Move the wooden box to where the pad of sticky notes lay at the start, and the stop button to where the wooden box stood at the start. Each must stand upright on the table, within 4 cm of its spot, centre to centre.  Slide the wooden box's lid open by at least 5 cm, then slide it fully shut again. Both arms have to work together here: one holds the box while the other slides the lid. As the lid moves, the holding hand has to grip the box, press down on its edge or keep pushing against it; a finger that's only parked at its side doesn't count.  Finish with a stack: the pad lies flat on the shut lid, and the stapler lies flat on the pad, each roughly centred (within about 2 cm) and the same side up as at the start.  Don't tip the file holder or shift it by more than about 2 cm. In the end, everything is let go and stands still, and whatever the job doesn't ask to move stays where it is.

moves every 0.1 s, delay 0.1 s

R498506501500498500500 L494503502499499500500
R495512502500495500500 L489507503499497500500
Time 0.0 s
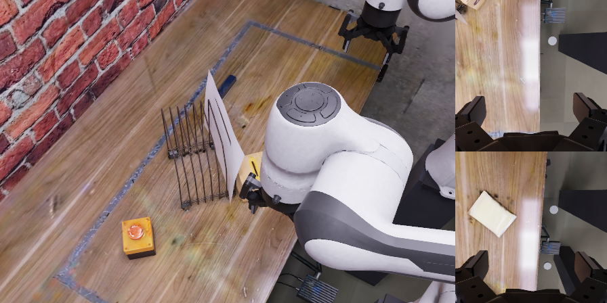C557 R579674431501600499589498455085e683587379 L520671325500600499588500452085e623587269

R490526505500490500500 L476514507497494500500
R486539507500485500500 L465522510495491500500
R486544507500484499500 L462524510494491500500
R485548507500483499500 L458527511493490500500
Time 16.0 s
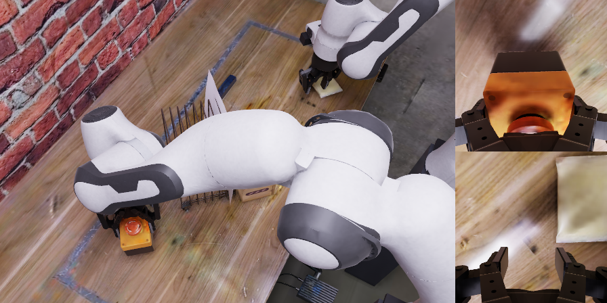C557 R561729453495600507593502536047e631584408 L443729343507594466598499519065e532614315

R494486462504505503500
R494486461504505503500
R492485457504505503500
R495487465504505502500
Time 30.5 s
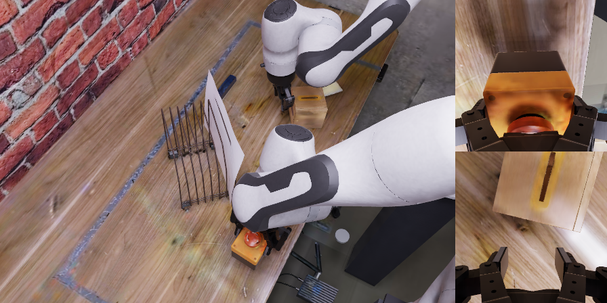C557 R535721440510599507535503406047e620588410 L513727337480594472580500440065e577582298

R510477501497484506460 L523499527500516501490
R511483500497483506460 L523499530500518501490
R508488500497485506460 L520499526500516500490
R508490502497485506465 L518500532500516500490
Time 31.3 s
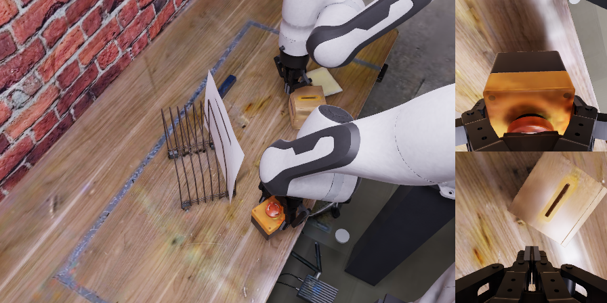C557 R540712441500600498563498422001e630583405 L524726356471594482556501417065e580582301

R510496505498485507500 L488506554498506499490
R508497504499489506500 L488509542497504499490
R507497505499490506499 L486511538496501499490
R507498505499489506499 L485512536496500499490
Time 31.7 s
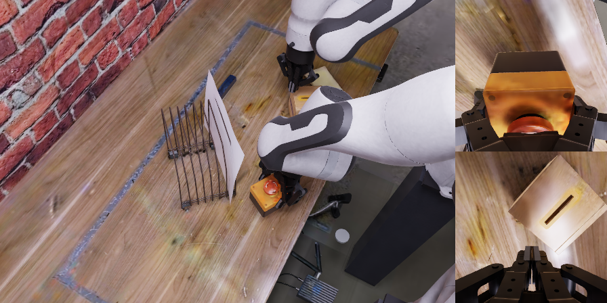C557 R542712441496600493573498432001e633583404 L522726368470594485551503414065e576584306

R508499506499489506499 L483511538496499499490
R508499507499488506499 L482510540497499499490
R511499509498485507499 L485520536497499499490
R513499509497482508499 L489530529496499499490
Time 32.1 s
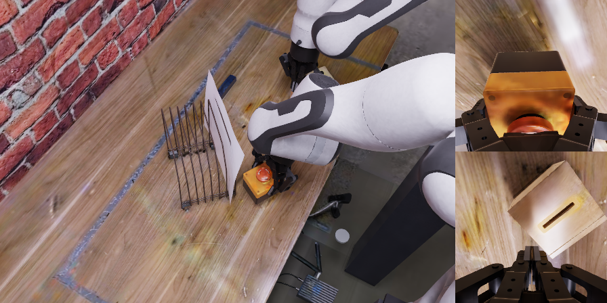C557 R544712441493599488582498442001e634582404 L518727378470594486551503414065e571587311

R511499509499486507499 L493529519496499499490
R513499509498484507499 L495529512496498500490
R514499508497481507499 L495525507497497501490
R517499508496478508499 L495518506497497501490
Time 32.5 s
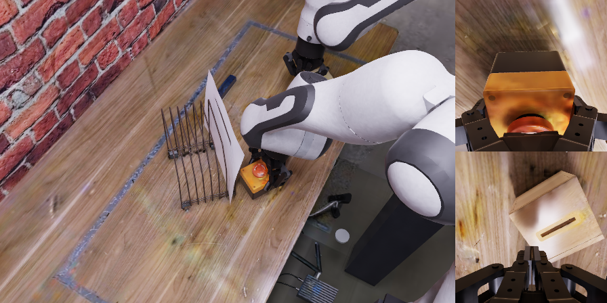C557 R548713443489598481592503461001e635582405 L517734382471595484550501413065e565591317

R519499508495477507499 L496512505498497501490
R519499508495478507499 L496508505498497501490
R517499507495480507499 L496506505498498502490
R514498505496483506499 L496506504498498502490
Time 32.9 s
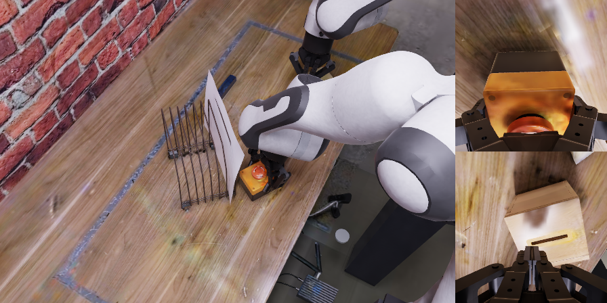C557 R553713445487595473598508482001e636582405 L517735382471595484550500413065e564592318

R512498505497485505499 L497506504498497502490
R510498504497486504499 L497506504498497502490
R510498505497486504499 L497507503498497501490
R506498505497490503499 L496507503498497501490
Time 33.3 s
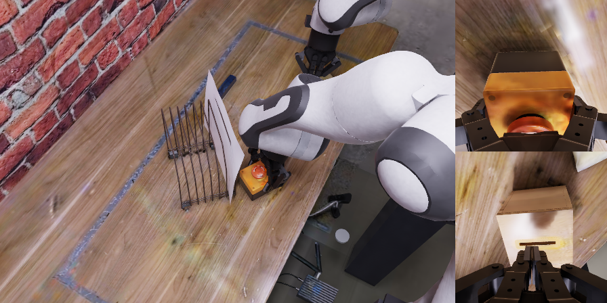C557 R556713445488594468599511495001e636582406 L517735382471594484550501413065e564592318

R504498506498492503499 L496507503498497501490
R503498506498493503499 L497507503498497501490
R501499505498495502499 L497507504498497501490
R500499505 L497507504498498501490
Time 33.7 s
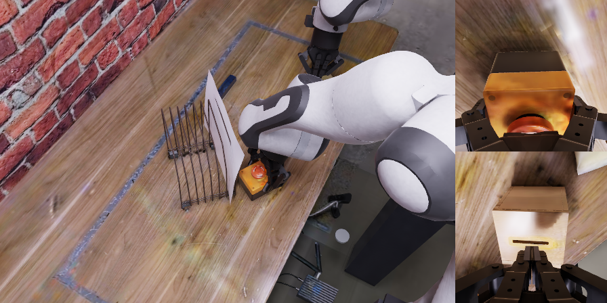C557 R557713445488593465599514503001e637582407 L517735382471594484550501413065e564592318

R499499505 L497507504498498501490
R498500505 L497507503498498501490
R499500505 L497507503498498501490
R499500505 L497507503498498501490
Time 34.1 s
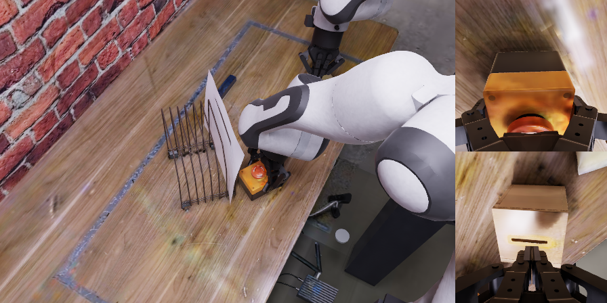C557 R558713445488593464599514504001e637582407 L516735382471594484550501413065e564592318

R499500505 L497507503498498501490
R499500506 L497507503498498501490
R499500506 L498506503498498501490
R498500505 L498504503
R498501504 L499502502
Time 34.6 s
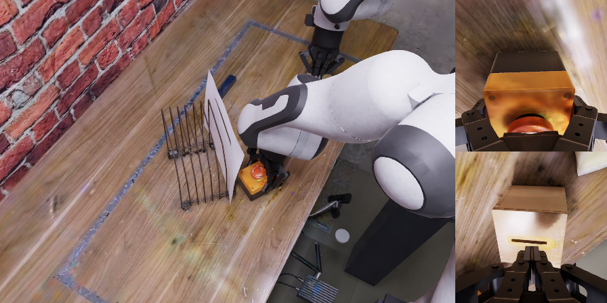C557 R558713446488593464599515504001e637582407 L516736383471594483551500414065e563593319

R498501503
R498501503
R498501503
R498501503
R498502503
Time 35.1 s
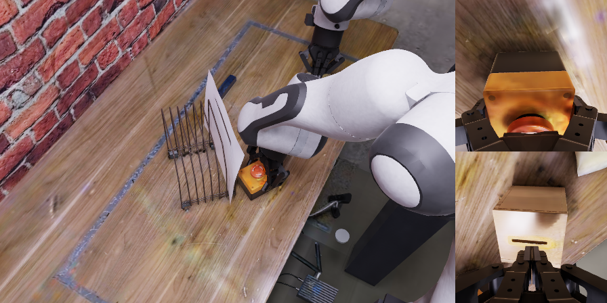C557 R558712446488593464599515504001e637582407 L516736383471594482551500414065e563593320

R498502502
R499502502
R499502501
R499502501
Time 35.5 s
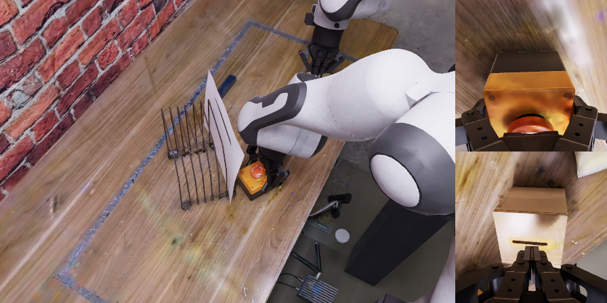C557 R558713447488592464599515503001e637582407 L516736383471594482551500414065e563593320

R499502500
R499502500
R499502500
hold
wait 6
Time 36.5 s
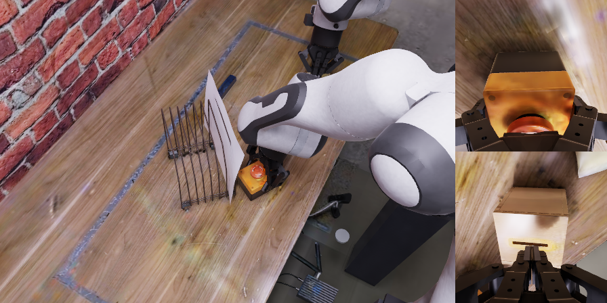C557 R557713447488592464599515504001e636582408 L516736383471594482551500414065e563593320

hold
L500500500500500500520
L500500500500500500520
L500500500500500500520
L500500500500500500514
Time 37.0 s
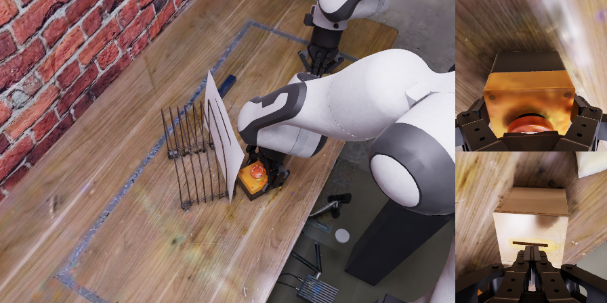C557 R557713447488592464599515504001e636582408 L516736383471594482551500414080e563593320

L500500499500500500506
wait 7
L503494501
L505487502
L510473505
L514459507
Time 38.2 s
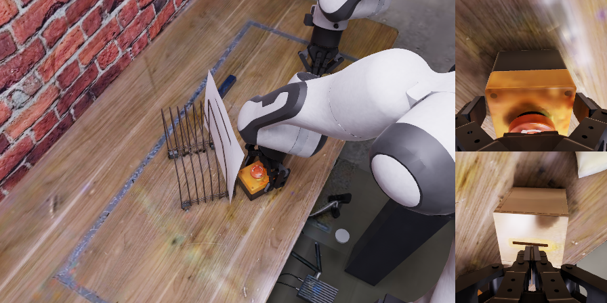C557 R557713447488592464599515504001e636582408 L516735384470594482552500414085e565592319

L517452508
L520449509502498498500
L522450510503496497500
L523455509503495496500
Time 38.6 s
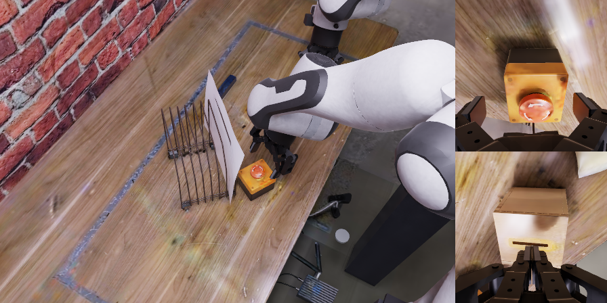C557 R557713447488592464599515504001e636582408 L521720389471594483555502417085e572588314

L524466512506491493460
L524477517509486490460
L523487521511483488460
L521493523511481488460
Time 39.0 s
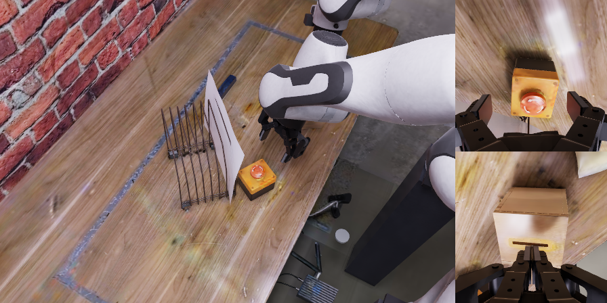C557 R557713447488592464599515504001e636582408 L527713393479597487565504424065e576586311

L521496525512480488460
L521497528513479488460
L520498530515479488460
L519499531515478489462
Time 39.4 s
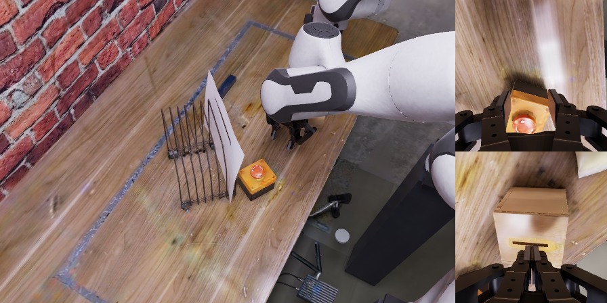C557 R557713447488592464599515504001e636582408 L533712399492600494579503439030e576585311

L518499531515478489471
L518500531515478489480
L517500532516478488489
L517500531516477489500
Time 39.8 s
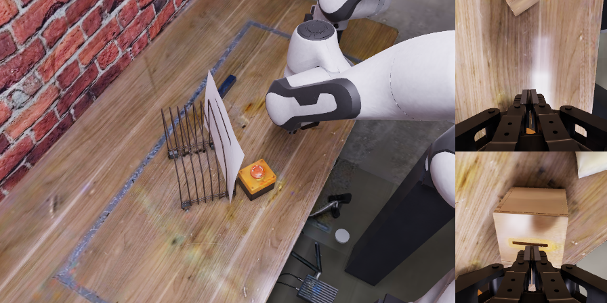C557 R557713447488592464599515504001e636582408 L540711407503600507591500458002e576586312

L516500529515477489500
L516501527515477489500
L517501528515477489500
L516502528515477490499
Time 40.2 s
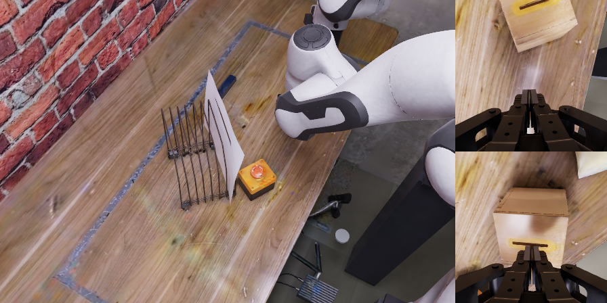C557 R557713447488592464599515504001e636582408 L546710416511597523598493479002e576586313

L515505528512480492499
L512508525510484494499
L509509522508487495499
L507509520506490496499
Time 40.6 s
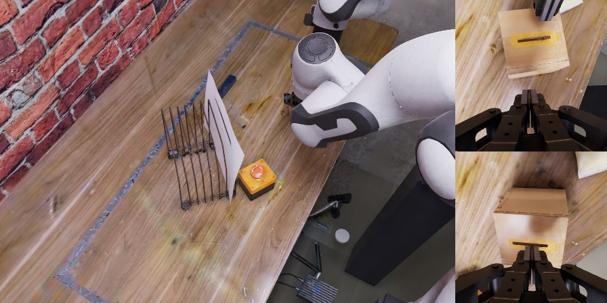C557 R557713447488592464599515504001e636582408 L551711423514593534599487495002e575587315

L505508517506492497499
L502504515505494498499
L501503514504495499499
L500503514504496499499
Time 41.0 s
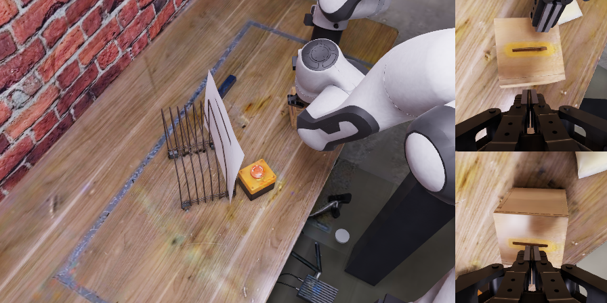C557 R557713447488592464599515504001e636582408 L554714426515592537599484499002e573589318

L500504514503496500499
L500505514503497500499
L500506514503497500499
L498505512503498500499
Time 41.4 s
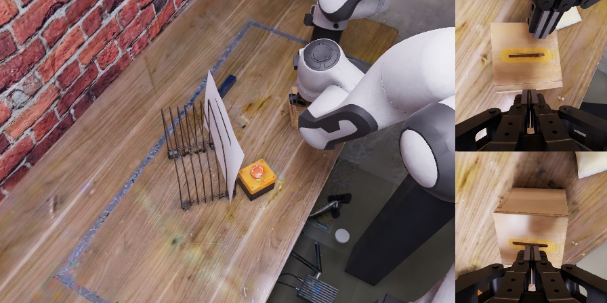C557 R557713447488592464599515504001e636582408 L555715428515592537599484501002e573590319

L496503509503498500499
L494501508503498501499
L494500507503498501499
L494500506502498501499
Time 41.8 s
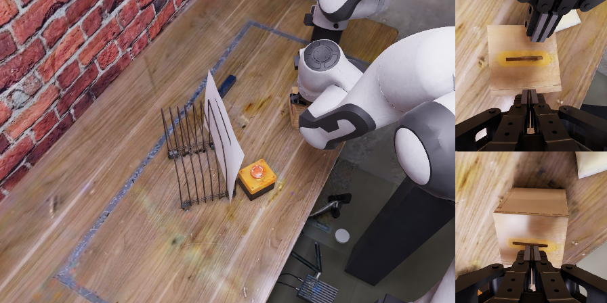C557 R557713447488592464599515504001e636582408 L555715429515591538599483501002e572590320

L495500506502498501499
L495500505502498501499
L495500505
L494500505
L494500505
L494500505
L494500505
L494501505
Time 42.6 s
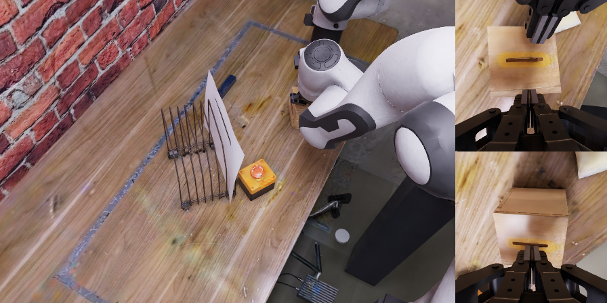C557 R557713447488592464599515504001e636582408 L555715430515591538599483501002e572590320

L495501504
L497501503
L498501503
L498500502
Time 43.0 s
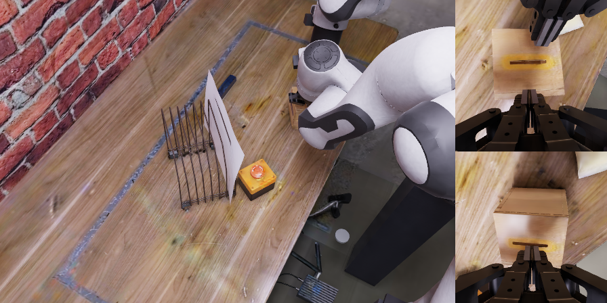C557 R557713447488592464599515504001e636582408 L554715430514591539599484502002e572591321

L498500502
L498500502
L498500502
L498500502
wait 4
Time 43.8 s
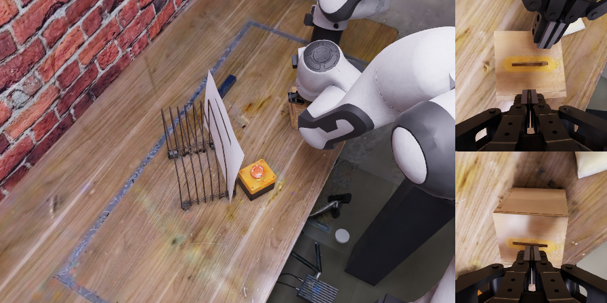C557 R557713447488592464599514504001e636582408 L554716431514591540599484502002e571591321

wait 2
L500504500
L500509501
R500504500 L500513501
R500509500 L500516502
R500515500 L501517501
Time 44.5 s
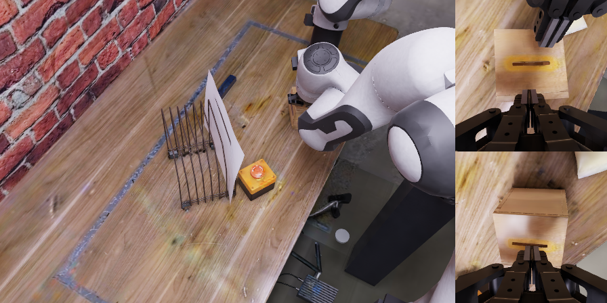C557 R558713447488593464599514503001e636582408 L554718431513591540599484503002e570592322

R499518500 L501515500
R498517500 L500511499
R497517499 L500508499
R496516499 L501509497
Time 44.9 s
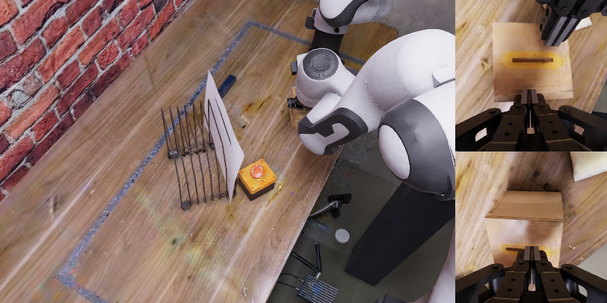C557 R559717447488593465599514503001e635583409 L554721431513591540599484504002e569593324

R496515499 L501511496
R495512499 L502511496
R496512498 L502511495
R497512497 L502511495
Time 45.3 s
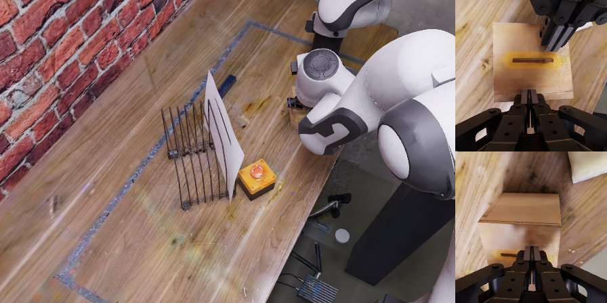C557 R559719447489593465599513502001e634583410 L554721431513591540599485504002e569593324

R497512496 L502511495
R496510497 L502511495
R495508497 L502511495
R495508498 L502511495
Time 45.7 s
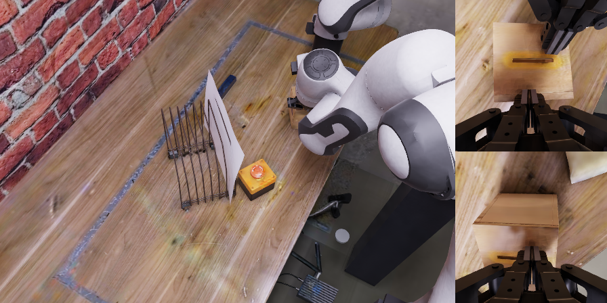C557 R560720447489593466599512502001e634583410 L554721431513591540599485504002e569593324

R495508498 L502511495
R495508498 L502511495
R495508498 L502511495
R495508498 L502511495
R495508497 L502511495
R496508497 L503511494
R497508497 L503511494
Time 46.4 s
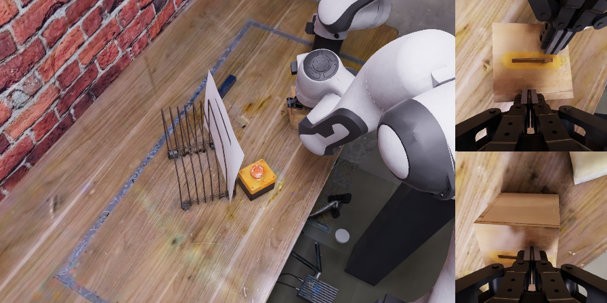C557 R559720447487593465599515503001e634583410 L554721431512591541599485504002e569593324

R497508497 L503511494
R497508497 L503511494
R497508497 L503511494
R497508500 L503511494
R497509502 L503511494
R496510509 L503511494
R496510516 L503511494
R495510524 L503511494
R495510530 L503511494
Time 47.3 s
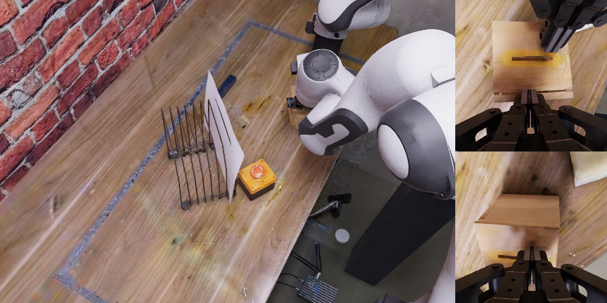C557 R559720449487593465599515503001e633584411 L554721431512591541599485504002e569593324

R495510532 L504511494
R496510530 L504511494
R496510526499498498499 L504511494
R497510522498498497499 L504511494
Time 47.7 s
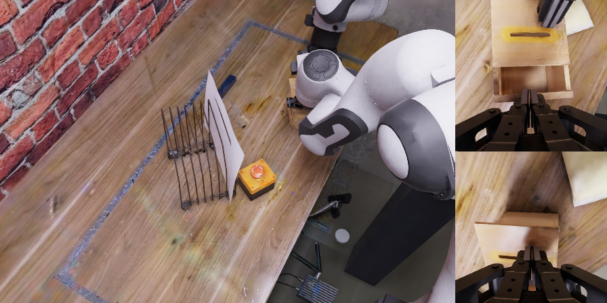C557 R558720456485593466599517502001e632585414 L554721432512590541599485503002e569594324

R497510518498498497499 L504511494
R497509516498498497499 L504511494
R498509515498498497499 L504511494
R499509513498498497499 L504511494
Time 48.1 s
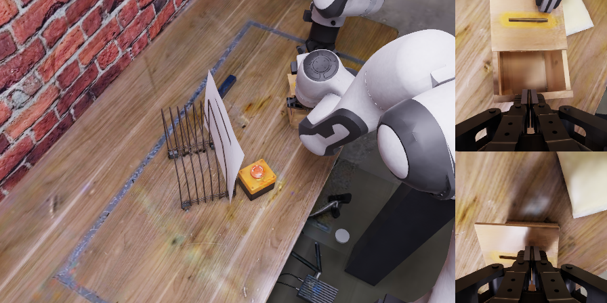C557 R557720460485593466599516502001e630586416 L554721432512590541599485503002e569594324

R500509513498498497499 L504511494
R500508513498498497499 L504511494
R500508511499498498499 L504511494
R500508508499498498499 L504511494
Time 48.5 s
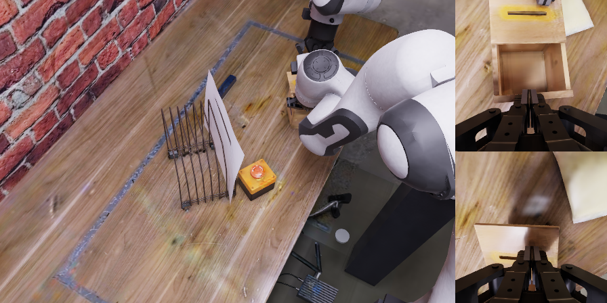C557 R557720462485593466599516502001e630586417 L554721432512590541599485503002e569594324

R501508506499498498499 L504511494
R501508506498498498499 L504511494
R501508506498498497499 L504511494
R501508506498498497499 L504511494
R501508506499498497499 L504511494
R501508505499498498499 L504511494
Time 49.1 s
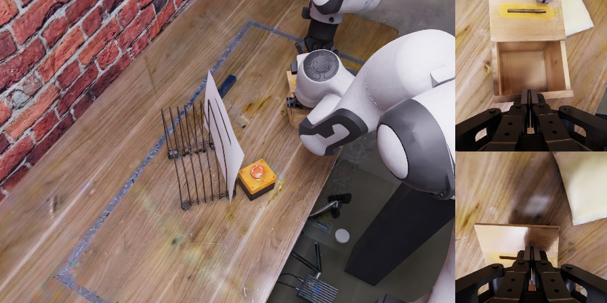C557 R557720462485593466599516502001e630586417 L554721432512590541599485503002e569594324

R501508505499498498499 L504511494
R501508505499498498499 L504511494
R501508505499498498499 L504511494
R501508505499498498499 L504511494
R501508505499498498499 L504511494
R501508502499498498499 L504511494
R501508499499498497499 L504511494
R502508489499498497499 L504511494
R503508480499498497499 L504511494
R503508470499499497499 L504511494
R504508462499499498499 L504511494
R504508466 L504511494
R503508468 L504511493
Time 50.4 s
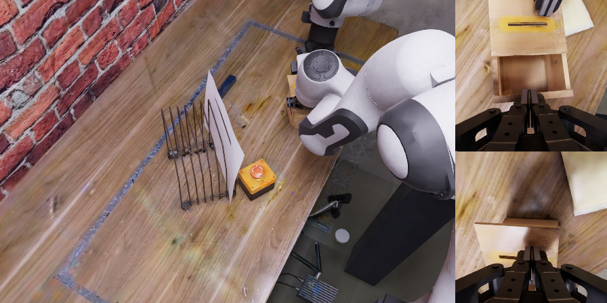C557 R558720456486592464599516504001e631585415 L554721432512590541599485503002e569594324

R503508472 L504511493
R502508477 L504511494
R502508479 L504511494
R502508480500502497499 L504511494
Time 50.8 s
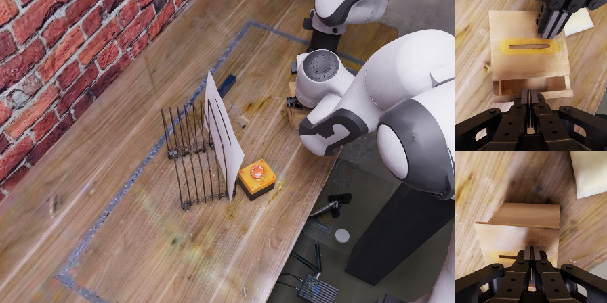C557 R558720450486592464599516505001e632584412 L554721432512590541599485503002e569594324

R501508481500502497499 L504511494
R501508482500502498499 L504511494
R501508484 L504511494
R501508484 L504511494
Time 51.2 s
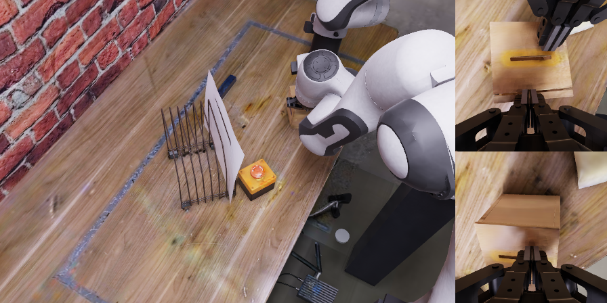C557 R558720447487593464599516505001e633584411 L554721432512590541599485503002e569594324

R501508484 L504511494
R501508483499502497499 L504511494
R501508483499501497499 L504511494
R501508483498501497499 L504511494
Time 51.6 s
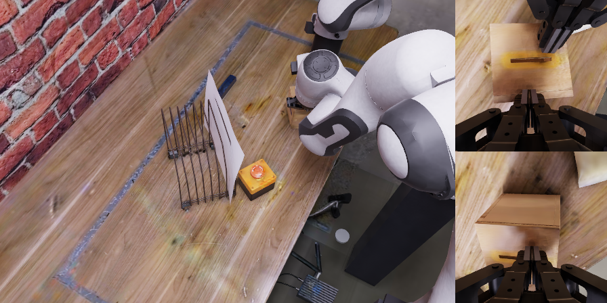C557 R558720447486593466598517505001e633583410 L554721432512590541599485503002e569594324

R501508483498501497499 L504511494
R501508483498501497499 L504511494
R501508483498501497499 L504511494
R501508483498501497499 L504511494
R501508483498501497499 L504511494
R501508483498501497499 L504511494
R501508483498501497499 L504511494
R501508483498501497499 L504511494
R501508483498501497499 L504511494
R501508483498501497499 L504511494
R501508483498501497499 L504511494
R501503483498501497499 L504511494
R501499482498501497499 L504511494
R501491481498501497499 L504511494
R501484481498501497499 L504511494
R505473492501499497499 L504506494
R510462507504497497499 L504501494
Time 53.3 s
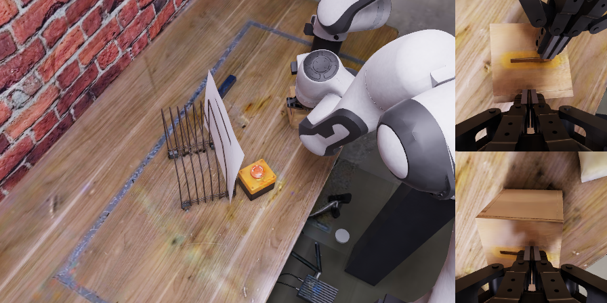C557 R557720444487593465599516506001e634583409 L554721432512590541599485503002e569594324

R512463512504497497499 L504501494
R518471524508495496499 L504492493
R522481534510492496499 L504482493
R522489534510493495499 L504479493
